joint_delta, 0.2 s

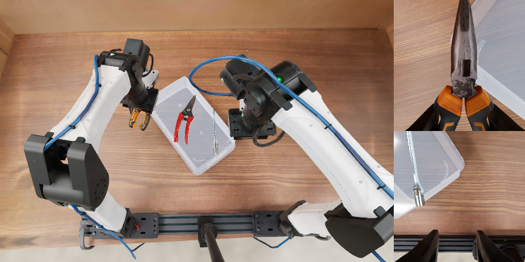R joints 34 93 93 -91 0 32, 233 -98 226, -1 0 -100, 1 -100 0, 33. L joints -11 107 87 -66 -2 6, 358 188 129, 7 1 -100, -28 -96 -3, 43. Camera 62 30 788, 31 -1 -95, -2 -100 0

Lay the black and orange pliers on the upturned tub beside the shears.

R500500500500500500501 L459511539516527517457
